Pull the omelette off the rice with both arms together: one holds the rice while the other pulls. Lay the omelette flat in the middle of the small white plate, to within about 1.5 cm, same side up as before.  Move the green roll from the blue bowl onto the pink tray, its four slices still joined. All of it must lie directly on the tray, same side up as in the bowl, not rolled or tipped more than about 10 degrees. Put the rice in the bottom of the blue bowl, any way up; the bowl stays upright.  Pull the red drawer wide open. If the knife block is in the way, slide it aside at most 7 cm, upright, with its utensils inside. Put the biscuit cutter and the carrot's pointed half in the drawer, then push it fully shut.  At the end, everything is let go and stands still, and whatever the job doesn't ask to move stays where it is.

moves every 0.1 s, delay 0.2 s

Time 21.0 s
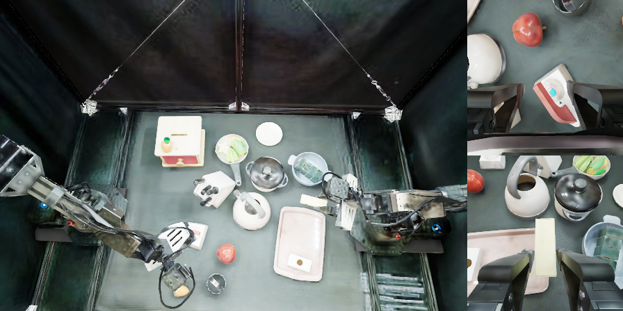C566 R558721312434573519474501404026 L462724282543590510575459552047

R499502511 L483504538510505502500
R499502508 L489503528507503501500
R498501508498502500490 L491504529507503502500
R497502507 L491505534508504502500
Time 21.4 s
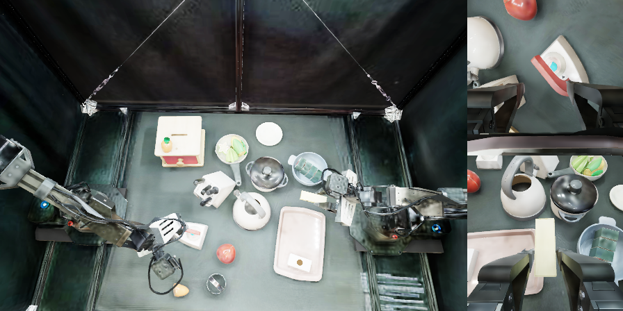C566 R558721315434573519473501404026 L457726291542590515579456544047

R497501511 L489507541509504502500
R496499509498503501490 L493506530506502501500
R496498509497503501490 L495507530506503502500
R495499509 L495508534508505502500
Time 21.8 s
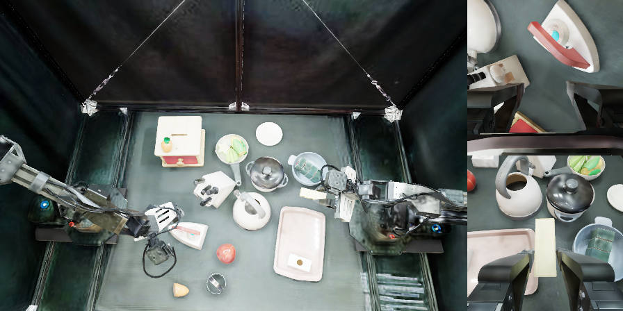C566 R558722318435573519474502404026 L453727302540589521582454535047

R495498513498502501490 L494509542509505502500
R495497510498502502490 L496507530507503502500
R494497511498502502490 L497508531507502502500
R494497512498502502490 L497509535508504502500
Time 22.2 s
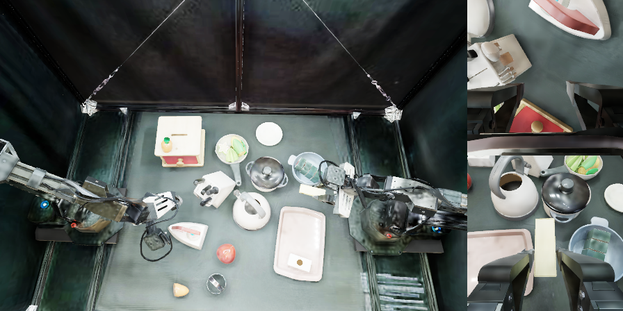C566 R558722321435574518475501403026 L451730314540588527585454525047

R494498515498503501490 L496511542509504503500
R495498511498503501490 L498508532506503502500
R494498513498503502490 L498509531507503502500
R494498515499502502490 L498512535508505503500
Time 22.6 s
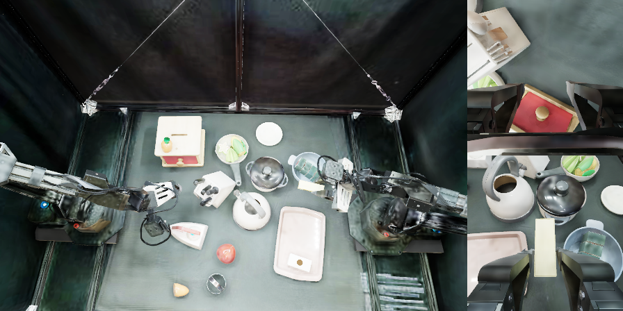C566 R557722324435574518475501403026 L449732325540586533587454515047

R494498520499503502490 L497514541509505504500
R492499525498503502490 L497514540509504504500
R490501530498503501490 L497513537508504504500
R489502537498504502490 L498510524505503503500
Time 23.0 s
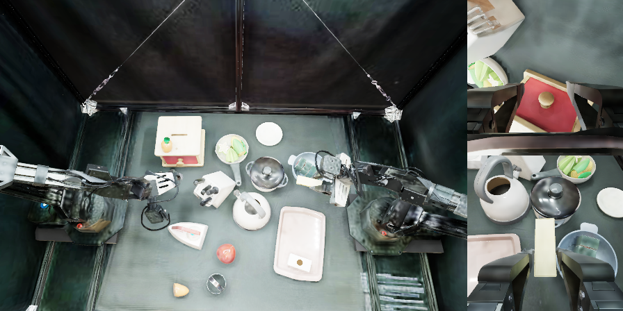C566 R556723330435574517477502403026 L449736339540582541589455503047

R487503540498504502490 L499506512
R490501530498505502490 L500504504
R490503530498504502490 L500504502
R487505534498502502490 L500504502
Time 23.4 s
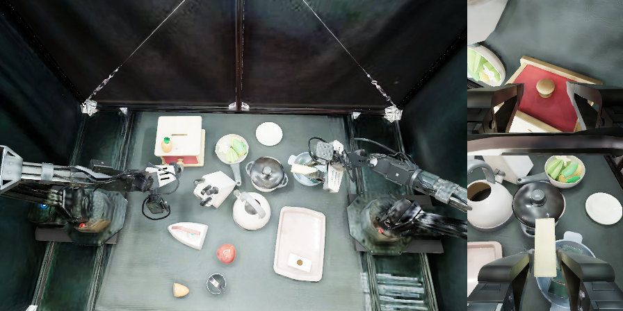C566 R553724340435574518475501403026 L448736343540581543590456500047

R487507541498503502490 L500504502
R485509541498504502490 L500504502
R483510540498504502490 L500504502
R482511540499503502490 L500504502
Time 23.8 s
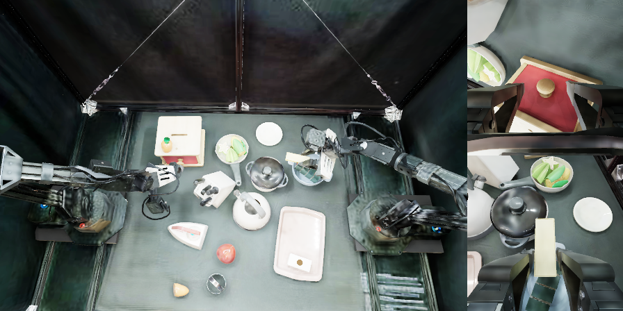C566 R549727351435574517476501403026 L448736343540581543590456500047

R488508531499503501490 L500503502
R487509531499504501490 L500501502
R484512533499503502490
R482514537500503502490
